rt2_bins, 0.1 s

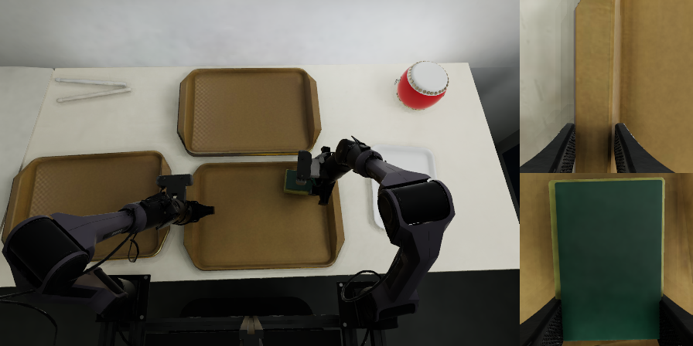R 317 -179 33, 2 24 -97, 100 -8 0, 57. L 217 166 38, 26 -7 -96, 7 -99 10, 27. Camera -12 -13 942, 36 -1 -93, 3 -100 2

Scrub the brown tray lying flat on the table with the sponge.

0 130 127 125 128 128 127 215 128 128 128 128 128 128 255
